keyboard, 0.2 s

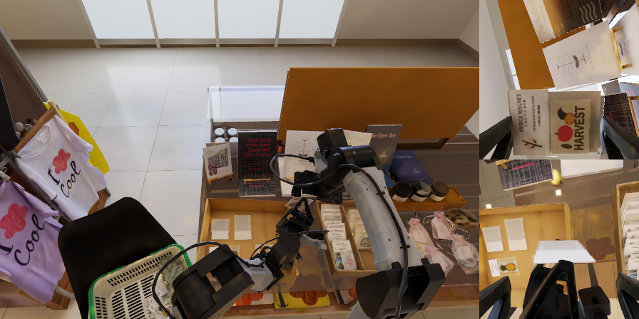R 210 619 420, -18 95 27, 98 21 -8, 88. L 195 691 424, 37 -3 93, -25 96 13, 76. Camera 876, 1 74 67, 100 -2 0

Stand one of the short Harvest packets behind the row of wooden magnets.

R> a1 f6 w1 L> x6
